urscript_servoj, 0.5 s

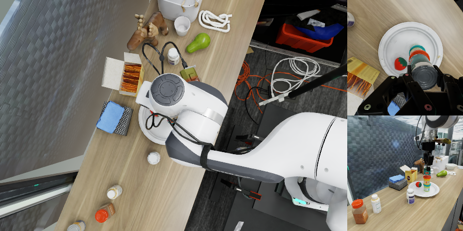R joints -6 6 3 -120 -2 127 -47, 563 -32 169, -1 -1 -100, -70 71 0, 44. Camera 502 80 1040, 6 -12 -99, -93 -38 -1
servoj([-0.1001, 0.1109, 0.0507, -2.0942, -0.0262, 2.2189, -0.8224])
rq_move(128)

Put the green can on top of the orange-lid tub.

servoj([-0.1122, 0.0994, 0.0601, -2.1078, -0.0078, 2.2244, -0.8461])
rq_move(244)
